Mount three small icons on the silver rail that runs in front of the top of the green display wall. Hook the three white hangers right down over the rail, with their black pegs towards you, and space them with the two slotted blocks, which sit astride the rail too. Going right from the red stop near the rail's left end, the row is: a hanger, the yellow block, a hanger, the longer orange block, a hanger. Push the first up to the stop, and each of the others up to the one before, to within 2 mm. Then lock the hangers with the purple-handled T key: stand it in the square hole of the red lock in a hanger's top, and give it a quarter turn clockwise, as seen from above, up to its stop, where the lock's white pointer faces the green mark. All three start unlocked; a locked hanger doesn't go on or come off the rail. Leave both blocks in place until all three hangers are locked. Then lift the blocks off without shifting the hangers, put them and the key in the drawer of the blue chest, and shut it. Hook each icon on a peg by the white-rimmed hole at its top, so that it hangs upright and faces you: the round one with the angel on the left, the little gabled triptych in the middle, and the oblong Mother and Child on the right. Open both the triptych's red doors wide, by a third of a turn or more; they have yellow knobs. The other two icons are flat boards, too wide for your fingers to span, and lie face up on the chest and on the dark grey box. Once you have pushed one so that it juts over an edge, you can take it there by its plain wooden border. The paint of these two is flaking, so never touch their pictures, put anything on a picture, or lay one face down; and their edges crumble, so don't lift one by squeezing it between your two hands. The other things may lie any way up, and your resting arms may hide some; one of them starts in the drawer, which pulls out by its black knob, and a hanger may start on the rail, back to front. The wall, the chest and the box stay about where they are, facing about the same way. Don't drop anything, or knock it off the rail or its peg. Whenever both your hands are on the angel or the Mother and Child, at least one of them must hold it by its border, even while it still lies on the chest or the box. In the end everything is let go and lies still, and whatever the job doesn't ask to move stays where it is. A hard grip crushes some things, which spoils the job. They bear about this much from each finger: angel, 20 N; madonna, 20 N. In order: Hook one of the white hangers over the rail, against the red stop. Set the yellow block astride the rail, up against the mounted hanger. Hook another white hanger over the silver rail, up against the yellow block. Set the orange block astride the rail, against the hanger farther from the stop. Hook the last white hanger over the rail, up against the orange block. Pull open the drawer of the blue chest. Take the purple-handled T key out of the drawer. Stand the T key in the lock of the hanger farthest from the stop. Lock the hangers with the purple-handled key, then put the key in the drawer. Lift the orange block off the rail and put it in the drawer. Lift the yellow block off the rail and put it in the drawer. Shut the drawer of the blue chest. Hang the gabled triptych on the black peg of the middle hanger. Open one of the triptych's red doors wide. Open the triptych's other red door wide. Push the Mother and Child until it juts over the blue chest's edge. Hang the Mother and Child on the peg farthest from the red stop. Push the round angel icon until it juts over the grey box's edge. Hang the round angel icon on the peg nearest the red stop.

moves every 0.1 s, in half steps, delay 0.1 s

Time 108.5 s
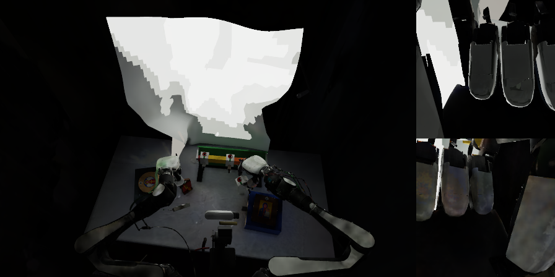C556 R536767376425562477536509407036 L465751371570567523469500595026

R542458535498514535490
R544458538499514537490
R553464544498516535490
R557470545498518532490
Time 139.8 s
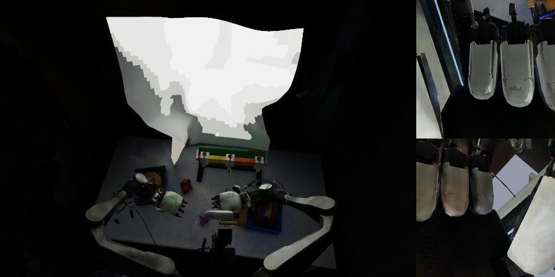C556 R507790346468585458586544525060 L450797348482586452596504471030

R459526498526474489500
R460526499527474491500
R462528498526474492500
R465530498524474491500
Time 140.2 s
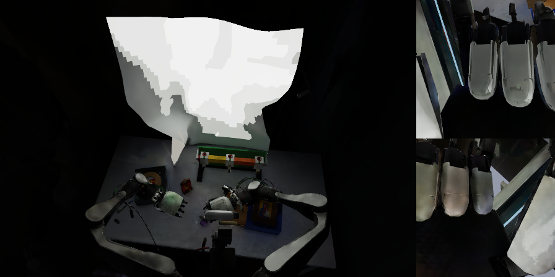C556 R500796345483594471582530548060 L450797348482586452596504471030

R468532498526472489500
R475516499516484496500
R479514501513488496500
R484520501516484493500
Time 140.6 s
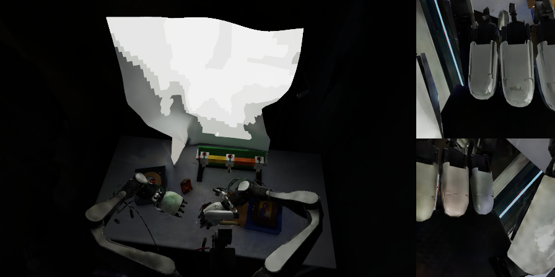C556 R496801344492598481575518563060 L450797348482586452596504471030

R483522502516484493500
R484510501509490497500
R489508503507494499500
R493510504509492497500
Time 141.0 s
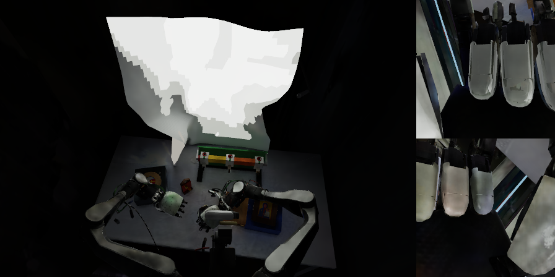C556 R493805344497599490569509572060 L450797348482586452596504471030

R494514503510490496500
R490512501510490496500
R490512501510492496500
R491510503509494497500
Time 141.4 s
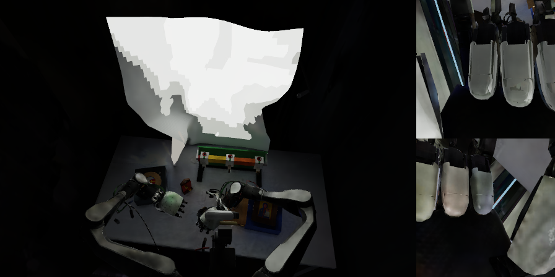C556 R493808344501600497564502577060 L450797348482586452596504471030

R494504503
R497500503
hold
hold
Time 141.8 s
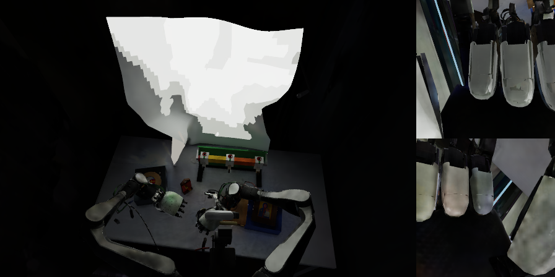C556 R492809344502600500562499578060 L450797348482586452596504471031

R498500504
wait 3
R500514500
R500526500
R501532499
R501530499
R500526500
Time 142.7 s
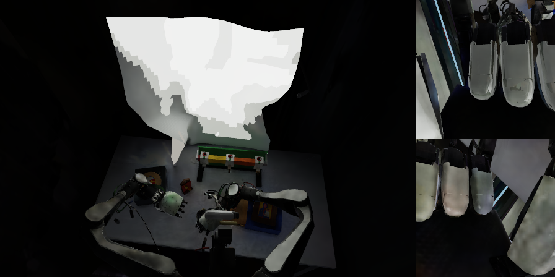C556 R492812344501600501562499578061 L450797348482586452596504471031

R499516499
R500514497
R500514497
R501518499
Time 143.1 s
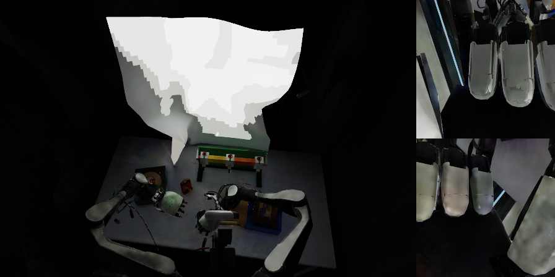C556 R491816344502600501562499578061 L450797348482586452596504471031

R501518499
R501514499
R501508499499500501460
R501506499500500500460
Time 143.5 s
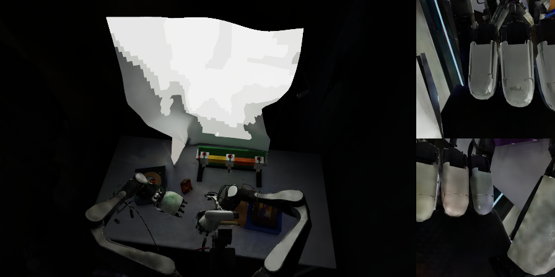C556 R491818345501600500563499578061 L450797348482586452596504471031

R501506499499500499460
R500504497500500500460
R500504497500500500460
R502504496500500500460
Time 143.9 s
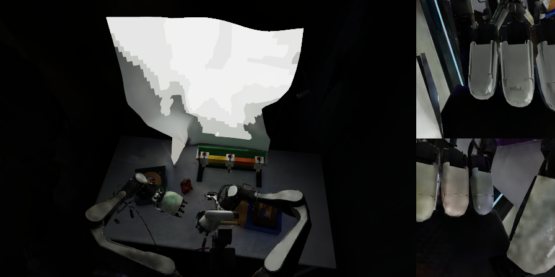C556 R491818345501600500562500578051 L450797348482586452596504471031

R500504497
R501504499
R501504499
R500504497
R500504497
R502504496
R502504496
R501504499
R501482499
R503458497
R504442502490512504490
R504434502479522509490
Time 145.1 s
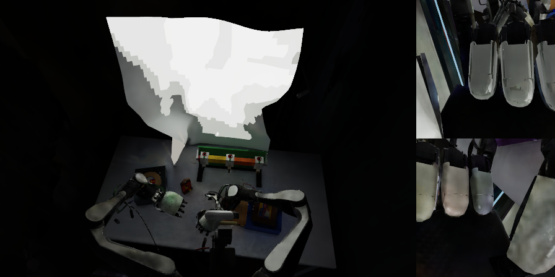C556 R492815345502600498564500577051 L450797348482586452596504471031

R514440506474526511490
R522442512476526509490
R526440516476526509490
R528438520477526511490
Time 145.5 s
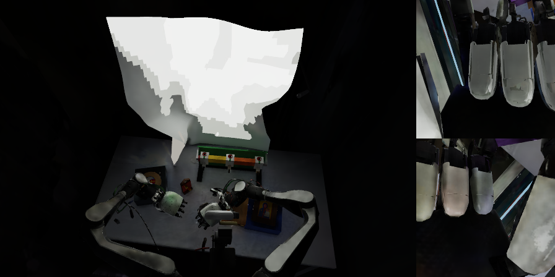C556 R493805345494598483575515564051 L450797348482586452596504471031

R531438523477528511490
R535438525476528509490
R539438529476526509490
R540436531477526511490
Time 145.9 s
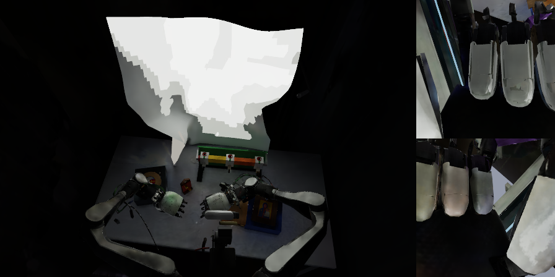C556 R499793349482592466585532542051 L450797348482586452596504471031

R543438536477528511490
R544438538477528511490
R547440541477528511490
R548440542477528511490
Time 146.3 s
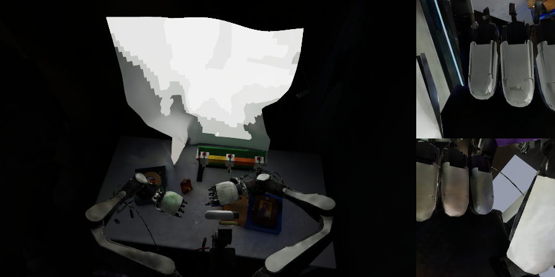C556 R506781355468583454588544518051 L450797348482586452596504471031

R553442544477528511490
R554442548477530511490
R555444549479530509490
R554446551479530509490
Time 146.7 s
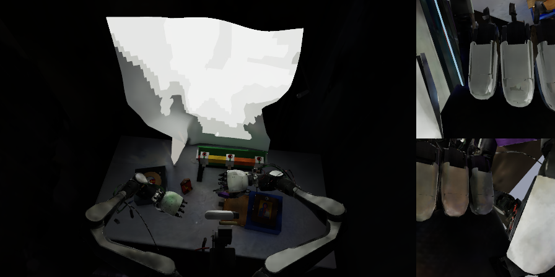C556 R514771361453570447586551492051 L450797348482586452596504471031

R555448552479530509490
R555450552479530509490
R558452552477530511490
R558456552478530512490
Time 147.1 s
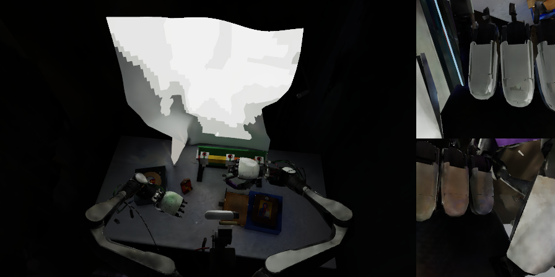C556 R523762370439557445578552467051 L450797348482586452596504471031

R539472535490518507490
R537476533489518505490
R542468538480524508490
R550462546477528511490
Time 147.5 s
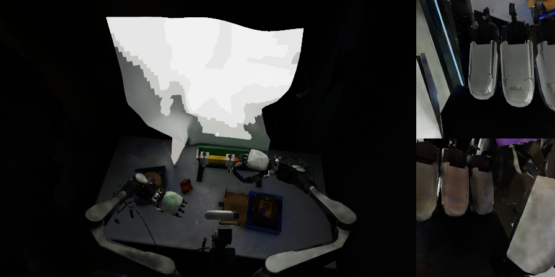C556 R531757377428546448569550449051 L450797348482586452596504471031

R557464551479530509490
R554470551479532509490
R551474548479530509490
R550478544477530508490
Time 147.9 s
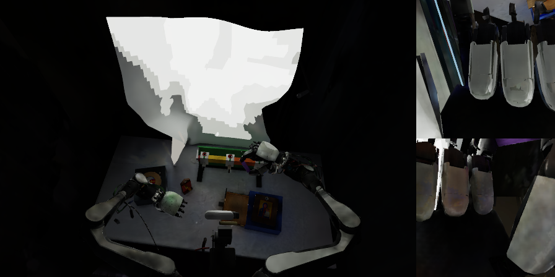C556 R538752385417534455556545430051 L450797348482586452596504471031

R547480544476530509490
R544484541477530511490
R543490539479530509490
R540496534476530509490
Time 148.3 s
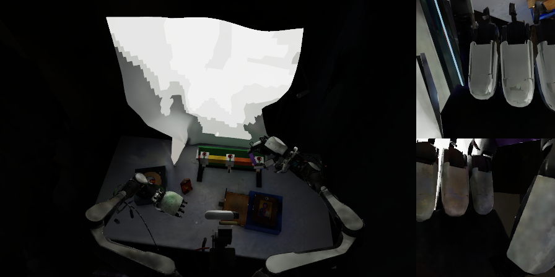C556 R547749393407520469536532412051 L450797348482586452596504471031

R537500531476528509490
R533506526476528509490
R529512525476528509490
R524516519476528509490
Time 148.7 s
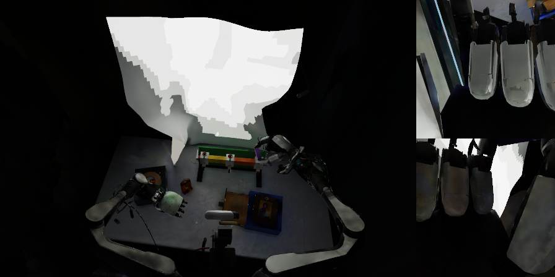C556 R553750399402510483518519404051 L450797348482586452596504471031

R517518512480522508490
R508516506483516505490
R506512503487512504490
R503510503491510505490
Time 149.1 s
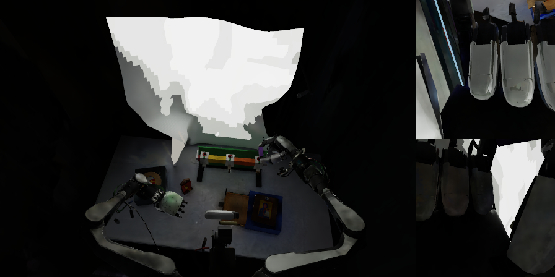C556 R558755403400504500500503400051 L450797348482586452596504471031

R503508500491510505490
R503510500491510503490
R501510501493510504490
R501506501494506506490
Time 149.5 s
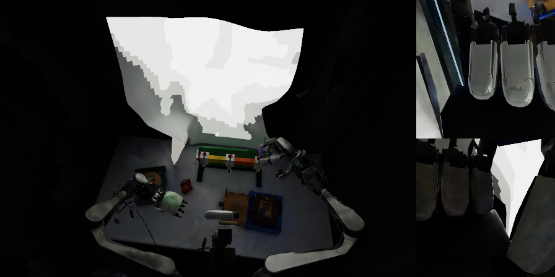C556 R558757404400502508492497400051 L450797348482586452596504471031

hold
R500496500
R500492500
R500492500
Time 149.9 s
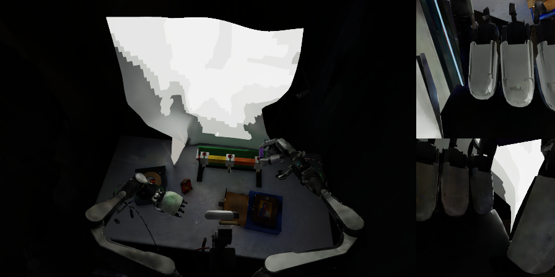C556 R559758404400501510490494401051 L450797348482586452596504471031

R500494500
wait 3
R497504500503500500490
R493508501507500499490
R494516500
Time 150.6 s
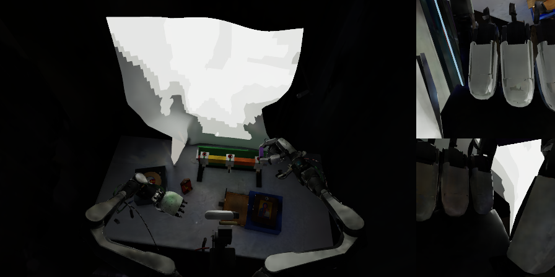C556 R559758404401500510490496401051 L450797348482586452596504471031

R494518497
R497518497
R500518500
R500518500
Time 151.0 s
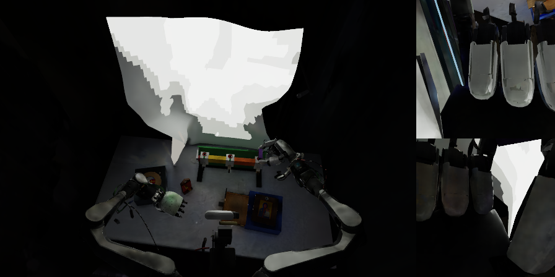C556 R558760403400500509491497400051 L450797348482586452596504471031

R500520500
R500516500
R500516497
R500516497
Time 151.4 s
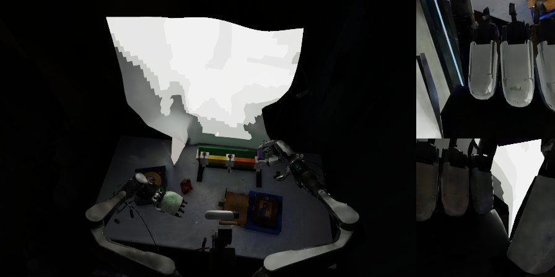C556 R557761404400497509491499400051 L450797348482586452596504471031

R500514497
R500514497497500494490
R500514497497500494490
R501514499
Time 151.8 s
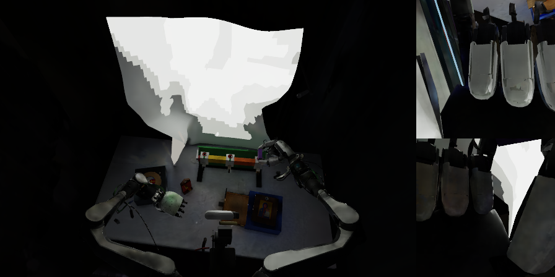C556 R557761404401498510490499400051 L450797348482586452596504471031

R501512499
R500512497
R502512496
R506510494
R506510494
R506510494
R507510496
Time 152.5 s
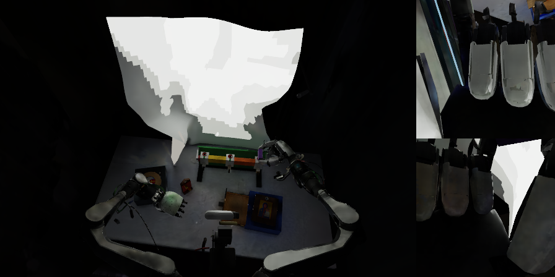C556 R558762403400499510490499400051 L450797348482586452596504471031

hold
R500490503
R499490501
R499492501
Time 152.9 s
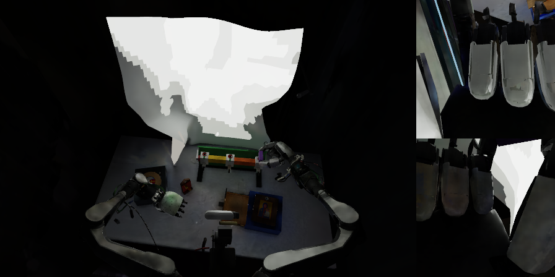C556 R559764403400502510490497401051 L450797348482586452596504471031

R500492503
R500492503
R499494501
R499494501
R500496500
R501496501
hold
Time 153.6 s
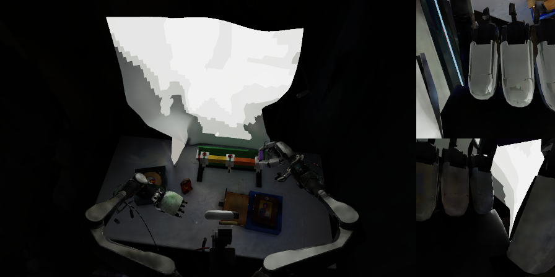C556 R559763403400501510490498401051 L450797348482586452596504471031

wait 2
R494500500
R490500501
R492498500500506500490
R494498497501512499490
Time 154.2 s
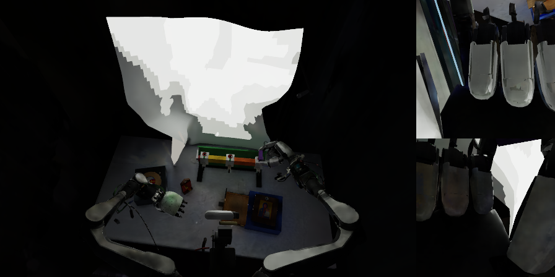C556 R559763403401502511489498401051 L450797348482586452596504471031

R493498496501514499490
R492500494500514500490
R489498494501514501490
R489498494501514501490
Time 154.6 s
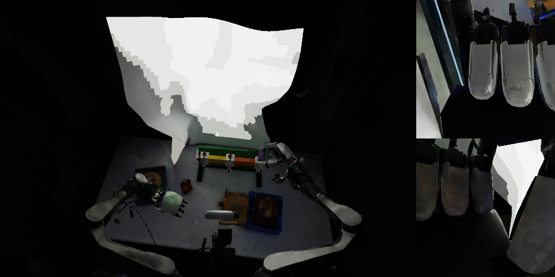C556 R558763403402503522478499402051 L450797348482586452596504471031

R489498494501516501490
R489498494501518499490
R489496494501518499490
R487496493503518500490
